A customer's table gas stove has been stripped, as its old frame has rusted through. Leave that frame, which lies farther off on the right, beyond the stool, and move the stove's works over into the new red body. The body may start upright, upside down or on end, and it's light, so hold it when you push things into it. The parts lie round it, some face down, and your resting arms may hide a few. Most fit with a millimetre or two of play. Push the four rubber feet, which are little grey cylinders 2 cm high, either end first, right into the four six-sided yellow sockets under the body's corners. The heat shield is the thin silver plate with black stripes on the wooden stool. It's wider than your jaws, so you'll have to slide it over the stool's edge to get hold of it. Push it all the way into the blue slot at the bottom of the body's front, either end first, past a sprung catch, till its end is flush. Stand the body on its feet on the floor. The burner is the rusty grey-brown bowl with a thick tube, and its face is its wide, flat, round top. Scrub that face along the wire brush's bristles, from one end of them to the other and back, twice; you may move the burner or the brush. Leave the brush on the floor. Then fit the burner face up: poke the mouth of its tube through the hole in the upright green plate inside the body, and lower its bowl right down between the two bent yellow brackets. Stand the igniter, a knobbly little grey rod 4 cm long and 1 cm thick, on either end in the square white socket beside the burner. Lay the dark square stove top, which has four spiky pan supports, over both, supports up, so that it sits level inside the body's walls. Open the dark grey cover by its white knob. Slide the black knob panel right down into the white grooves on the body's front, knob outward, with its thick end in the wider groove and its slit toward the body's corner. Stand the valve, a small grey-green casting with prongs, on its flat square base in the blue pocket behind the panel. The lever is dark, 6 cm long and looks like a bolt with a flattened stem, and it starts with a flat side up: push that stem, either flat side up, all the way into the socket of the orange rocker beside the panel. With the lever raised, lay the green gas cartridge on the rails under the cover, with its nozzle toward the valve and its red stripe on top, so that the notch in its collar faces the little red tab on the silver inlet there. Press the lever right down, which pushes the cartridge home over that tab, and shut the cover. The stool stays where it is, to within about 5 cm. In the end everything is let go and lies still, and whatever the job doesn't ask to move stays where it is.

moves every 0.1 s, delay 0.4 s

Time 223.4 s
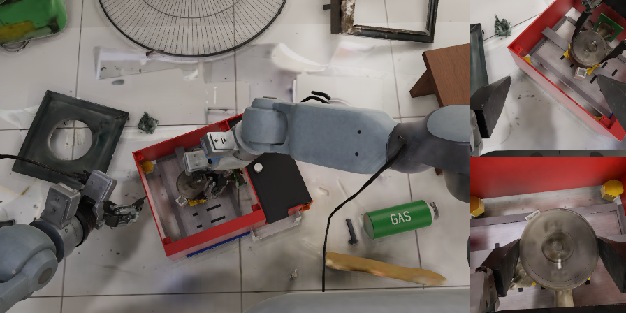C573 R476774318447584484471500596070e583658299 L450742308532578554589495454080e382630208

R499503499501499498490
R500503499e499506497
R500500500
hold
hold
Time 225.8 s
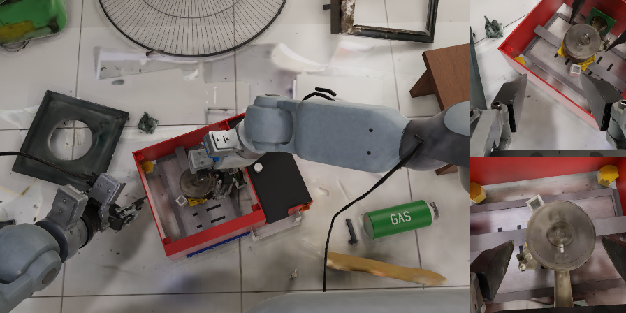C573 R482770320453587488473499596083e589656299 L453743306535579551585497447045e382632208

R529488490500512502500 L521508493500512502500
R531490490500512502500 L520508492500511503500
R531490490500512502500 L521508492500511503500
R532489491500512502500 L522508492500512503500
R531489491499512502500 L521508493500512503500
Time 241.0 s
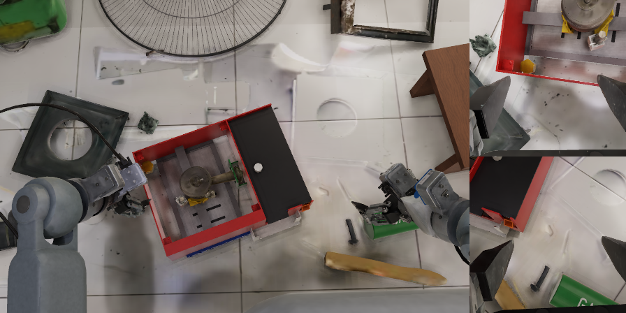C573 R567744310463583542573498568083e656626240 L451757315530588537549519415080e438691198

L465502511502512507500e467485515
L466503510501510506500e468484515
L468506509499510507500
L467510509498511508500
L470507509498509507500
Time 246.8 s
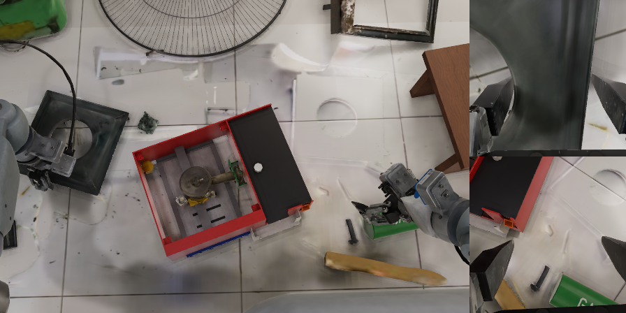C573 R567744310463583542573498568083e656626240 L397791327504600498475499403066e411675250

hold
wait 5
R494497500497501504460 L502486499
R488494500493501507460 L502471499
R489492504495501507460 L500466506
R489492505495501507469 L508466509505500497490
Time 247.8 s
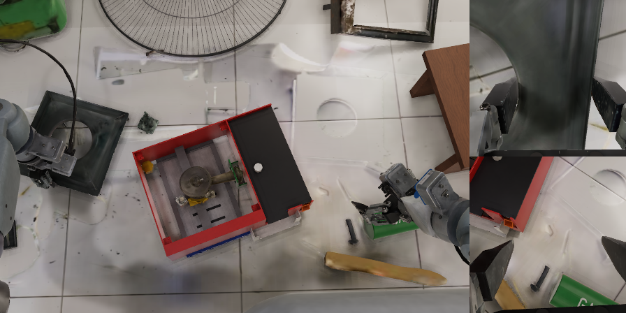C573 R567744310463583542573498568083e656626240 L397791328504600498475499403061e411674250

R487492502492501509481 L517466504506499494490
R488491505493501509490 L516467501505499494490
R489492506494501508500 L522471503507499493490
R487493504492501509500 L529475502509498491490e484488474
R487492504493501509500 L529478500509498491490e484487474
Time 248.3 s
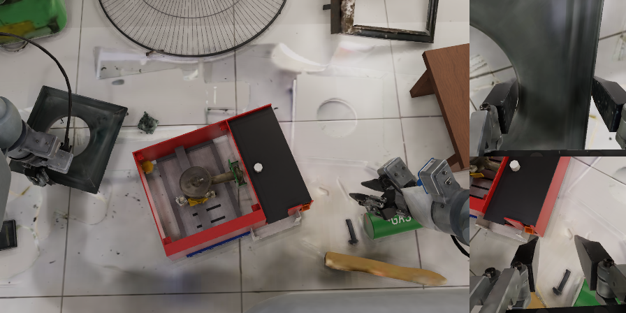C573 R561742309454582533574515566031e656626241 L400780326507600499476501403061e406672243

R489492505493501508500 L527478500509499491490
R487492503492501509500 L532477501510498490490
R487492505493501509500 L529477501509498491490
R488493504493502509500 L529477500509498491490
R487492504493502509500 L530476501509498490490
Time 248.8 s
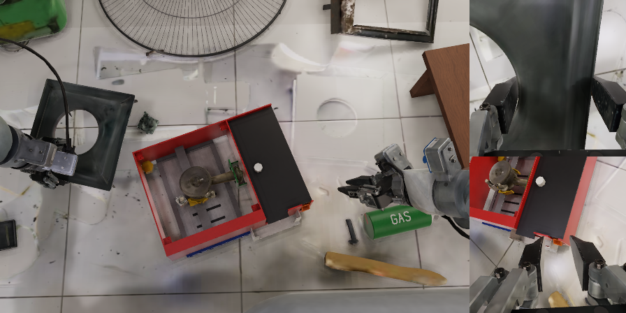C573 R554738309441577522570536561025e655627244 L412769325521597511481516403061e399667230

R488493503493501508500 L529477500509498491490
R488493504493501508500 L529477501509498491490
R487492504492501509500 L531476500509498490490
R488492504493501509500 L529477501509498490490
R488493504493501509500 L530477500510498490490
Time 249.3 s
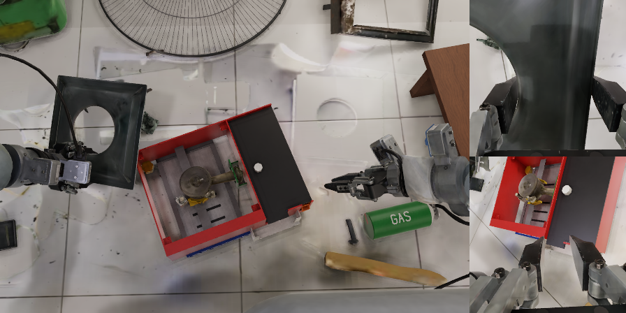C573 R546734310429569513564556553025e654630247 L427760323536589526489532406061e396664217

R487492503491501510500 L533478500510498489490
R488494503492501508500 L532480499509498490490
R488495503492502508500 L531481500509498490490
R485493501491502510500 L534481500510498489490
R488495501493501509500 L531484500509498490490
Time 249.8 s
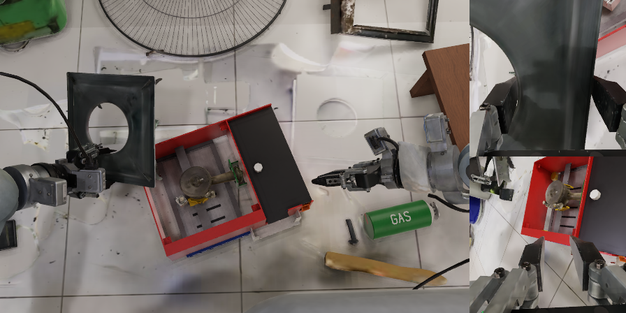C573 R539729310418557505553573543025e652634251 L442751322549577541500546411061e397663206

R489495502493501508500 L531486499509498490490
R486493502491501510500 L533485501510497489490
R487494501492501508500 L530488500508498490490
R489495501492501508500e492505513 L530490499508498490490
R486492501491501511500e490506516 L534490499510497489490
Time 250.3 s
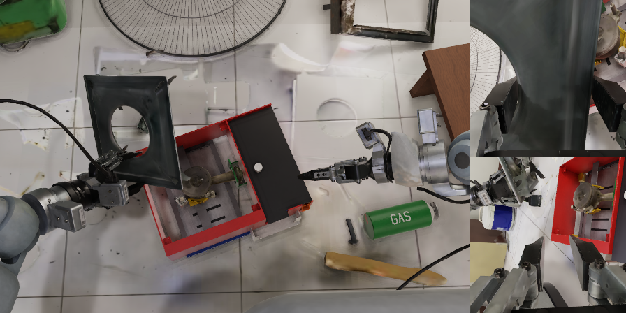C573 R532725311410543500541586531025e648640256 L457744320559561553512558419061e402666196

R488496501493501508500 L530493497508498490490
R489496502493501507500 L530494497508498490490e515510494
R486492502491501510500 L531492500510497489490e518512496
R487495500492501508500 L530495497508498490490
R496501500496501503500e495499510 L529496498508498490490
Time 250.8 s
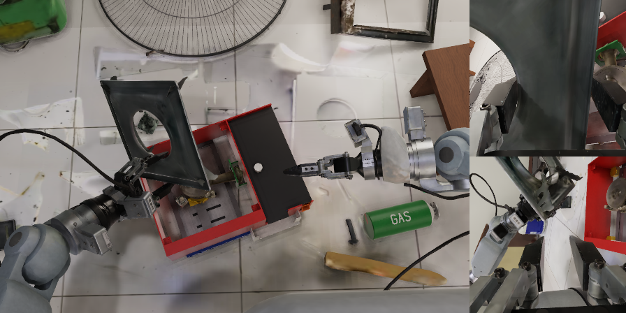C573 R524721311404526496525595517025e644644262 L472740319565542563527565429061e412672189

Re498492510 L532493500510497488490
R501502499 L530494499507498490490e512510504
L527494499507498490490e507508508
L527493500509498491490
Re498493508 L530495498508498490490
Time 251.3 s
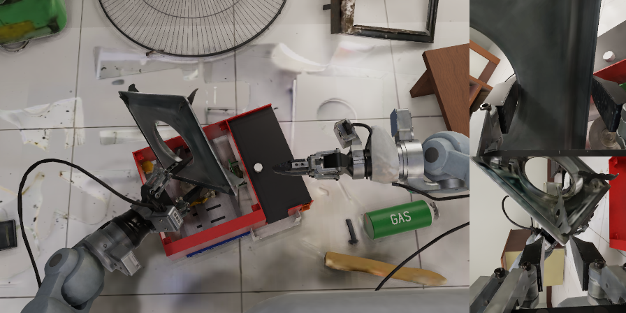C573 R519718312401515496514599506025e640647266 L487739317568520571541570441061e422678186

Re498492510 L517496500504499494490e499505511
L511495503504499495490e490502515
L513494502505500496490
L517495499504500495490
L512495501504499495490e497504513
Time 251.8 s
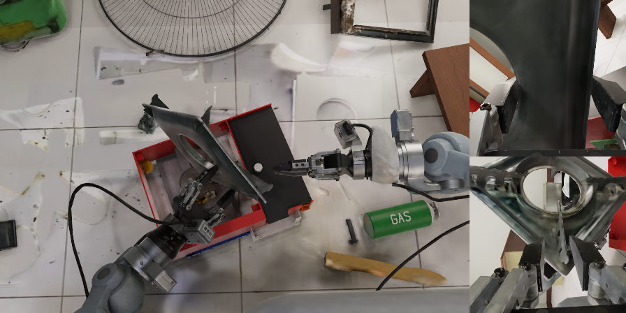C573 R519718312401515496514599506025e640645268 L500737315566501575554568451061e430684187

Re498494508 L509495503504499496490e490502517
Re497492509 L510497501503500498490
L509496501502500497490
L508495502502500497490e495502513
L508494502503500497490e491502517
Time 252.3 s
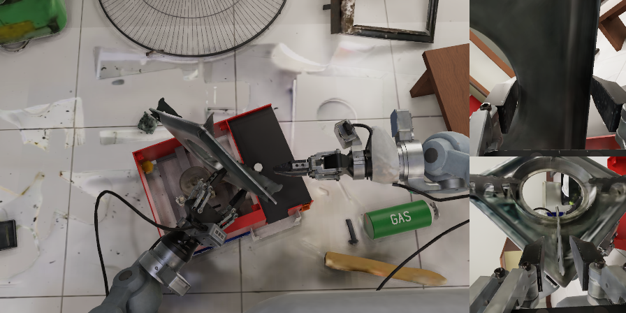C573 R519719312401515496514599506025e640644269 L505736315564492576560567457061e429686192

L505496502
Re499497504 L503497502
Re499497504 L500496503
L500496503
L500496503
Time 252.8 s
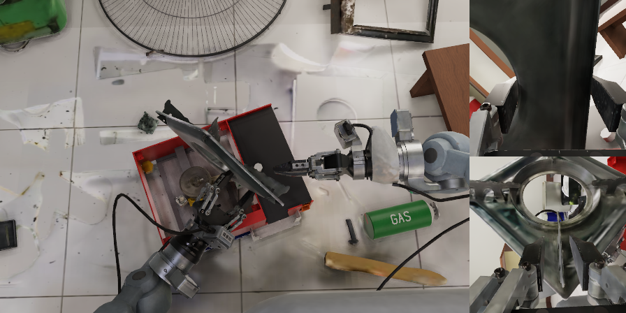C573 R519719312401515495515599506025e639642271 L509736314564487576563566459061e427686197

L500495503
L501495503
L501495503
L500495503
L500495504
L500495504
L500495503
L501495503
L500495503
L500495503
L501495503
L501495503
L500495503
L500495503
L501495503
L501495503
L500495503
L500495503
L501495503
L501495503
R490505501499498500500 L500495503
R482509502499496501500 L500495503
R481509502499496501500 L501495503
R486509501 L501495503
R488506500 L500495503
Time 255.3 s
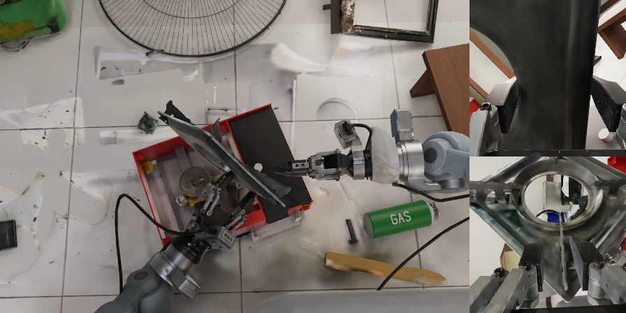C573 R519719312401515495515599506025e638642273 L509736314564487576563566459061e426686198

R489503499e493499509 L500495503
R491502499e494497509 L501495503
R493502498 L501495503
R493502498 L500495503
R492501498 L500495503
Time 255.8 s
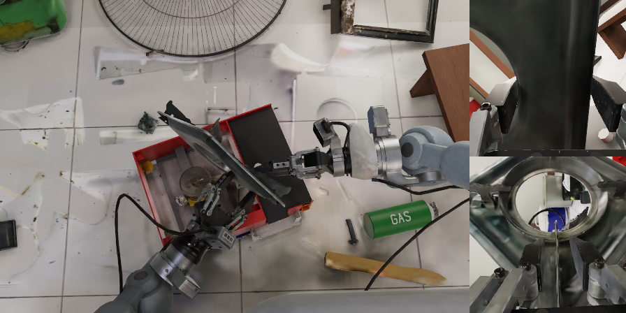C573 R511722312401514491513599506025e633646278 L509736314564487576563566459061e426686198

R492502498 L501495503
R494501497 L501495503
R496500497499500500475e497498505 L501495503
R498501497499500500475e497497504 L500495503
R499501497500499500484 L500495503
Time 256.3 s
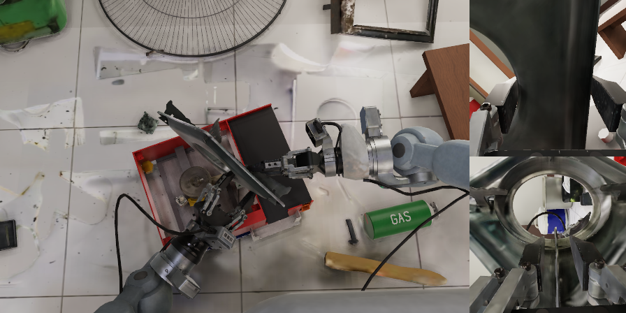C573 R507722313401514492514599506025e630645281 L509736314564487576563566459060e426686198

R499501497 L500495503
R499501497 L500495503
R499501497 L500495503
R500501497 L501496502
R500501497 L501496502
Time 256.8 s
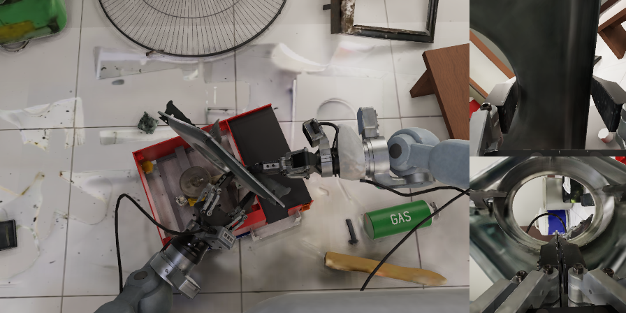C573 R506722313401514492513599505002e629645282 L509736314564487576563566459060e426686198

R500501497 L501496502
R500501496 L501497501
R500502496 L501497501
R500502497 L501497501
R500501497 L501497501
R499501497 L500497501
R499502497 L500497501501500499521
R500502496 L500497501501500499521
R500502497 L500498501500499500519
L500503500499499501506
L500505498
L499505498
L499506498
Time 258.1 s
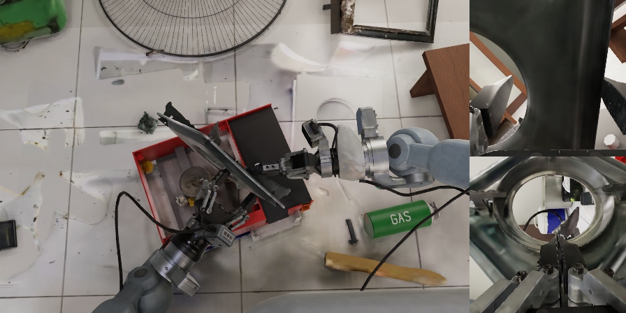C573 R506723312401514491514599506002e629645282 L510734315564485575563566460078e426687198

L499506498
L499506498
L499506498
L499506498
L499505499
L499505499
R499498501 L499504499
L499503499
L500503499
L500503499
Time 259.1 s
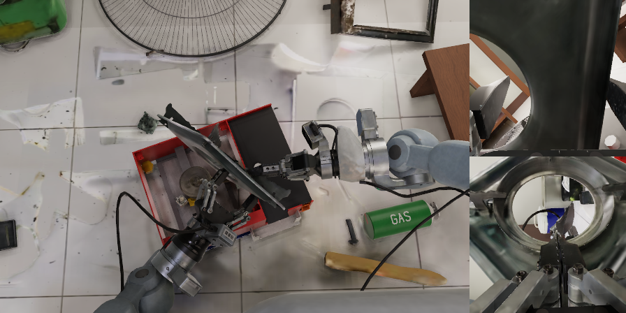C573 R506723312401514491514599505002e629645282 L510734315563485576563566460081e427687198

L500503499
L500503499
L500503499
L500502499
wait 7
L490502488
L480503477
L480505477e477486500
L478503481499499500500e473484504
L476503479497500500500
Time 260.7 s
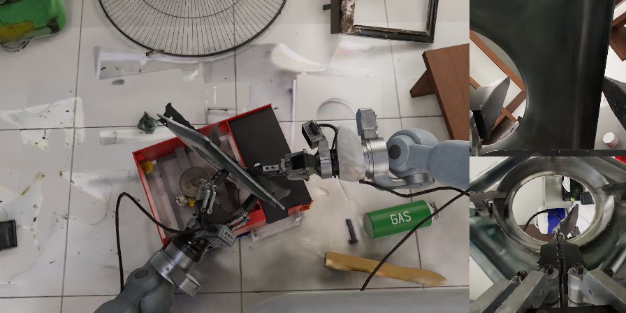C573 R506723312401514491514599505002e629645282 L509735314563486576563566460081e426686198

Re497495506 L477503481496499500500
R498503500506499496499e499491507 L474502490491496499500
R496506498512497493499 L468500500486494499500e467470500
R494505497515496492499 L466498502484494500500e462465505
R493505498515496492499 L472496502484494499500
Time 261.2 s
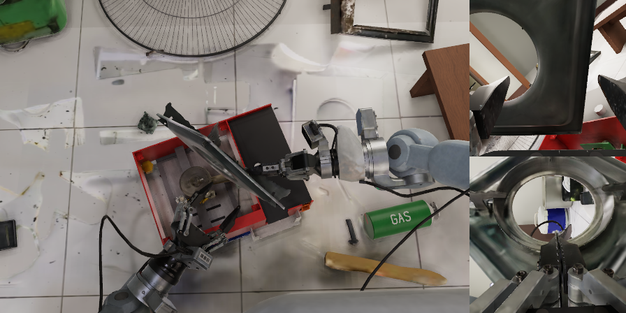C573 R506723312401514491514599505002e629645282 L498737304563488577563565458081e415678196

R493504498515496491499 L475496502484494498500
R494505497516496491499 L472496504485494498500
R494505497516497492499e504494498 L470496505485493499500
R493506497516497492499e503497498 L471497504484493499500
R492506498515497492499 L472496505484494499500
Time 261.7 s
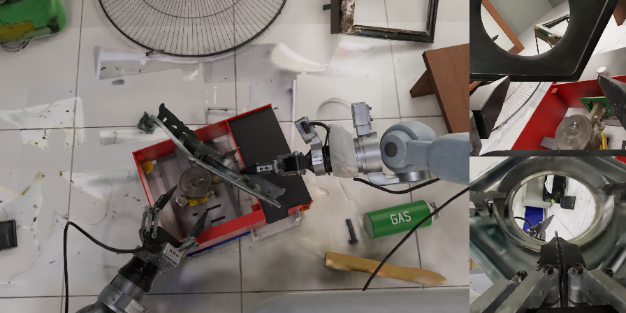C573 R504726313405529492525592529002e630640284 L481739304552510585570552451081e401664195

R491506498515496492499 L471496506484494499500
R492509499516496492499 L471497506484494499500
R493512497516496491499 L472497505485494499500
R493514497516496491499 L471497505485493500500
R492514497516496492499e494506503 L471497505484493500500
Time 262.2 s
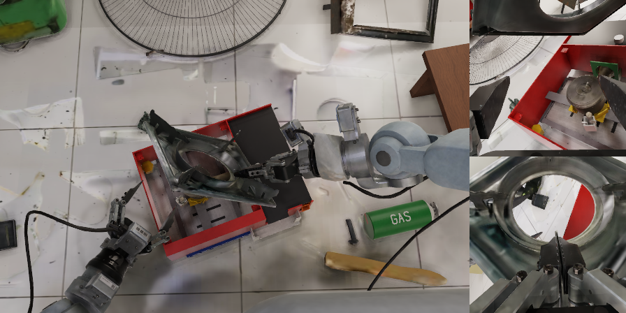C573 R501730313411546498537575555002e630636285 L463740306541535584578535448081e389647199

R492517497515497492499e493509503 L472497506484494499500
R492519497515497492499 L471497507485494499500
R491519496515496492499 L470498507485494500500
R493521495515496491499 L469498506484494500500
R494521495514497492499 L471497508486494500500
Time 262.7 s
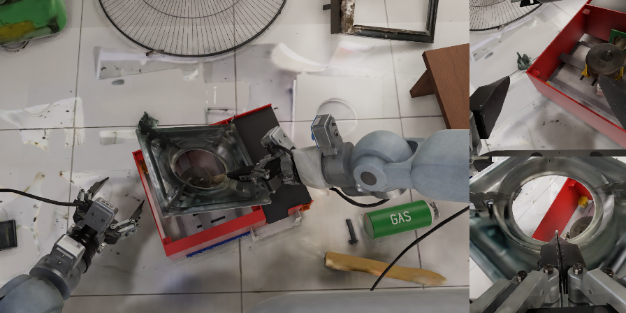C573 R498736314420559508543548576002e627636288 L447741308531559575585518451081e381628210

R494518495512497493499e488513503 L474497509488495500500
R496515496510498495499 L478498507491496500500
R497513497507499497499 L487497507496498501500
R497513498505499498499 L495498504
R499514498503499497499 L500499502
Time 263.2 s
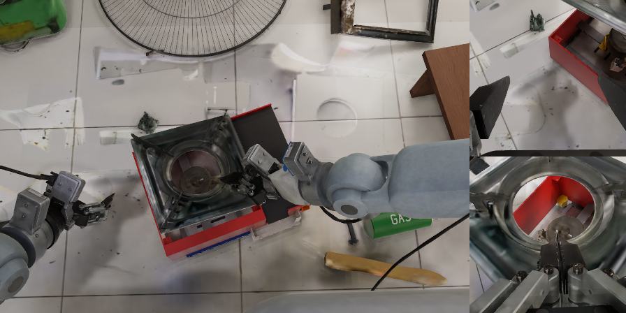C573 R494745314428566521543519588002e621640292 L432742310524578558591503458081e379612222

R501513500503500498499 L500499502
R501511500503500498499 L500499502
R501511499 L500499502
R500510499502499498499 L500499502
R501510500503499498499 L500499502
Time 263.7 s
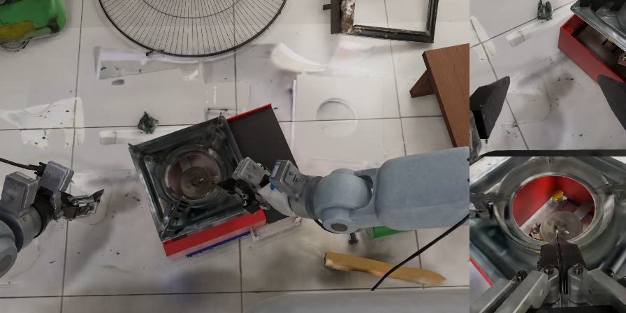C573 R493751313431568526542508590002e617644293 L428741311522582553592501461081e379609223

R501508499
R501505499
R501503500
R501503500
R501502500
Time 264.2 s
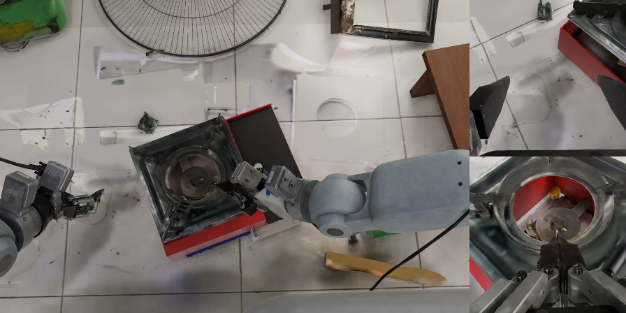C573 R493754313433568528541503591002e615646293 L428741311522582553592501461081e379609223

hold
hold
hold
R501504501501502501499
R501508502501503502499
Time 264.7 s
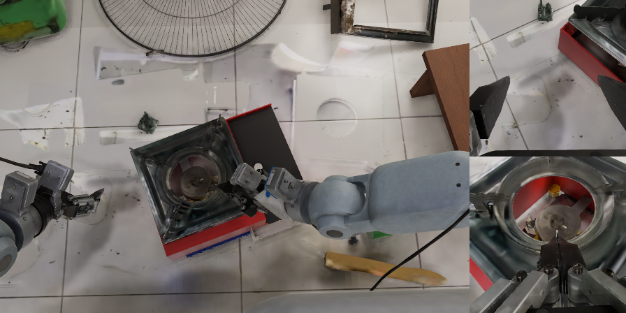C573 R493755313433569528541503591002e615647293 L428741311522582553592501461081e379609223

R501512501
R501511501
R501506501
R501507500
R500509499
R500507499
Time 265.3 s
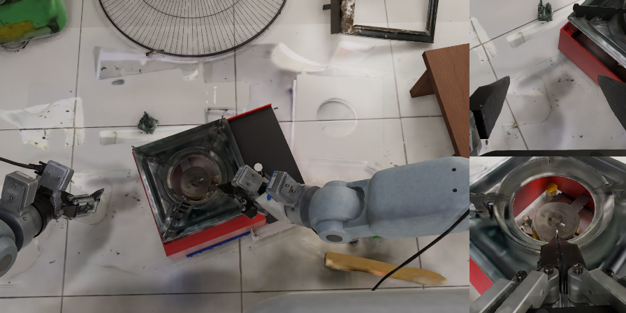C573 R493758314433567531544503590002e614649292 L428741311522582553592501461081e379609223

R500507499
R500508500
R500509500
R500508500
R500507500
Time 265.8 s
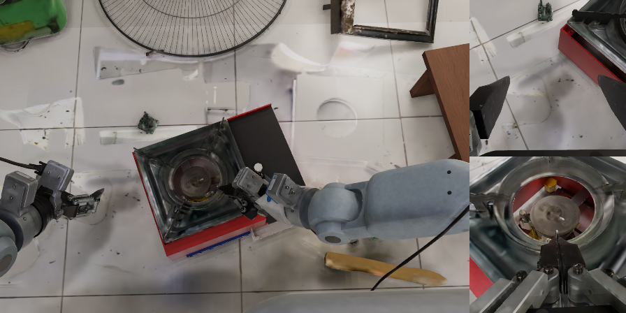C573 R493761314433567531544503590002e613651292 L428741311522582553592501461081e379609223

R500506500e500507496
R501506499e501506495
R502504500
R504503500
R504502498
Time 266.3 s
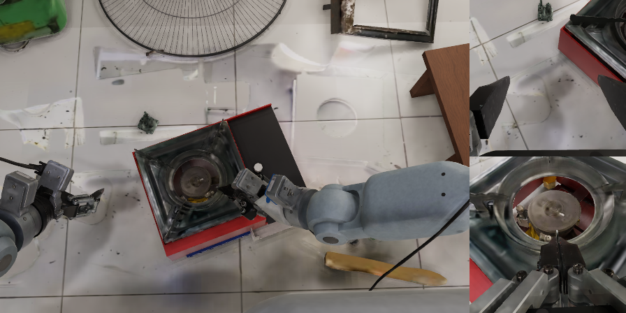C573 R493765314432567531544503590002e612653291 L428741311522582553592501461081e379609223

R506503498
R507504497
R506504498
R506504498
R505505498
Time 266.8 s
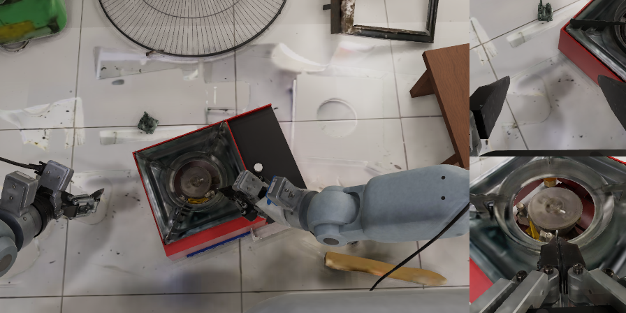C573 R493766314432567531544503590002e612654290 L428741311522582553592501461081e379609223

R505505498
R505505498
R505504498
R505504498
R505505498
R505505498500501499521
R505505498500501499521
R505504498499500499517
R504504498499500499505
R504504498
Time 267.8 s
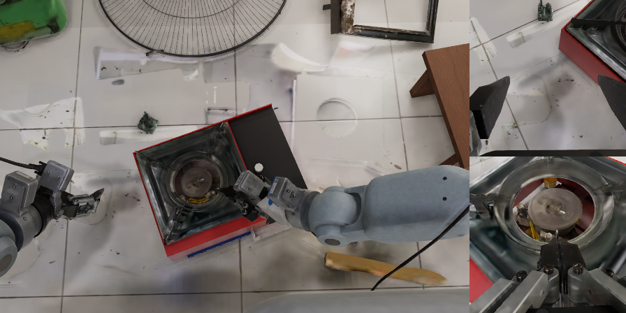C573 R493766314432566531544503590003e613654290 L428741311522582553592501461081e379609223

R504503499
R504503498
R504503499
R504504499
R503504499
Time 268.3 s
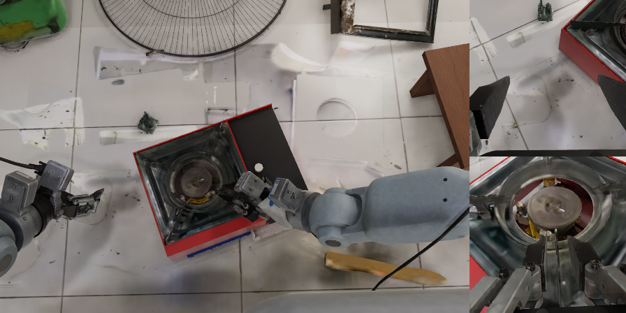C573 R494766314432566531544503590021e614654290 L428741311522582553592501461081e379609223

R503504499
R504504499
R504504499
R504504499
R504504499
R504504499
R503503499
R503503499
R503503499
R503503499
R503503499
R503503500
R502502500
R502502499
R514488495
R525473490500499499500
R521468496501493496513
R510470503501488492513
R505477512501486489510
R504482514501486488500e495473515
R502486514501486488500e491476515
R501486515501486489500
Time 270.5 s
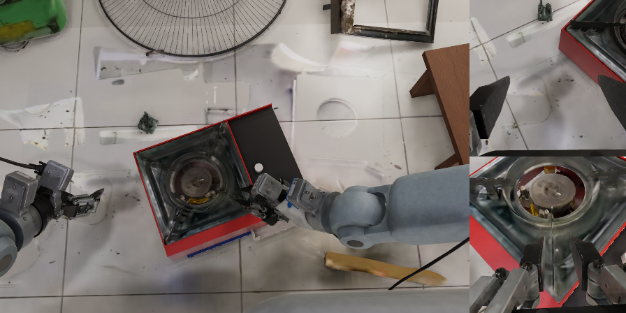C573 R504760311435571527539501592028e620646289 L428741311522582553592501461081e379609223

R501489517501486488500
R505493518501486487500
R505496516501486487500
R506498517501486487500
R505502517501486488500
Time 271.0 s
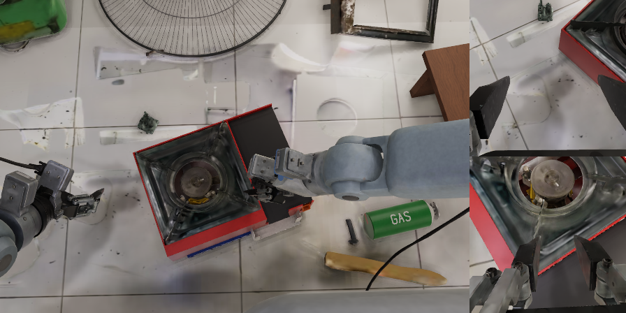C573 R508754315448585512515495599034e616632297 L428741311522582553592501461081e379609223

R505504518501486487500
R506506516501488488500
R503504515502489490500
R504504512501491492500e470488508
R500501507501495496500e480491505
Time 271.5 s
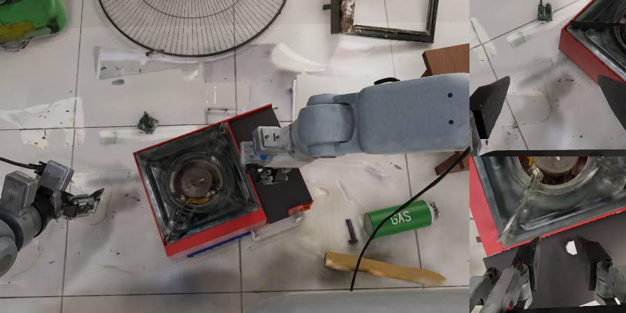C573 R512755321469595501489496599034e602622307 L428741311522582553592501461081e379609223

R500500507501496497500
R501501505500495495500
R499501507500493495500
R500502509501493495500
R501502508501495495500
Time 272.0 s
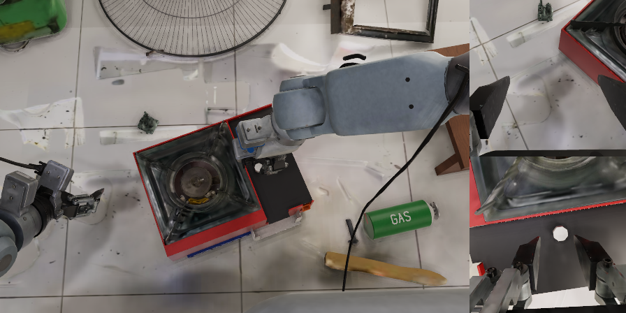C573 R515758325483599498474498596034e588617311 L428741311522582553592501461081e379609223

R498500504500497498500
R497498503e501502500
R498498502e504502499
R496498499
R495498498
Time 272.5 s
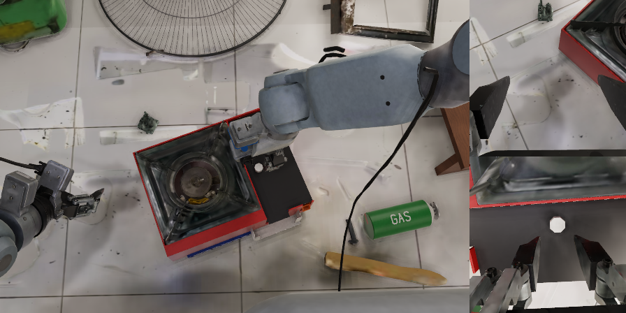C573 R517760328492600496465501594034e580617312 L428741311522582553592501461081e379609223

R495498498
R495498498
R495498498
R495498498
R497499498
R498499499
hold
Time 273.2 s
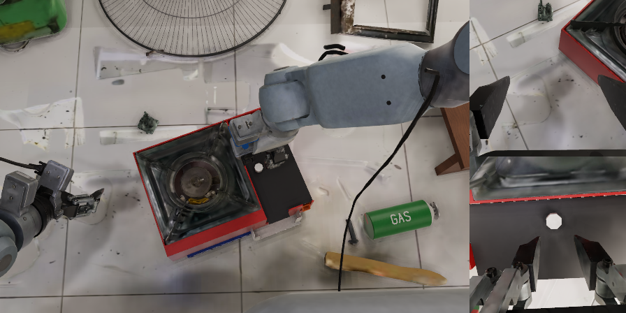C573 R517760329493600497465500594034e581617312 L428741311522582553592501461081e379609223

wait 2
R497509499
R497516499
R498518499
R500513501
R501511501e504515498
R501510501e506515498
